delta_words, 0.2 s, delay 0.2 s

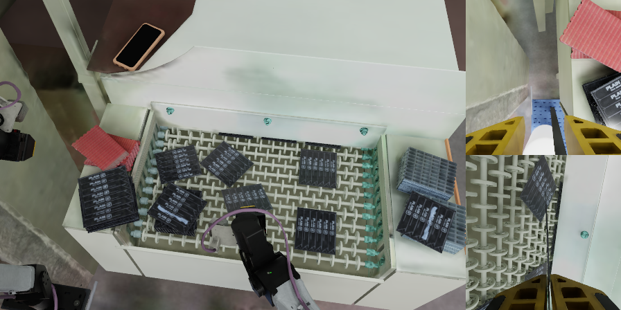R 36 937 398, -10 53 84, -7 -85 52, 2. L -491 795 501, 6 90 44, 99 1 -15, 29. Camera 1213, 0 86 52, 100 0 0

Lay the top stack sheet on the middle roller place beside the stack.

R right 51 down 50 near 2 tipaway 5 cw 21 tipleft 2 close 2 L right 0 tipaway 0 open 1
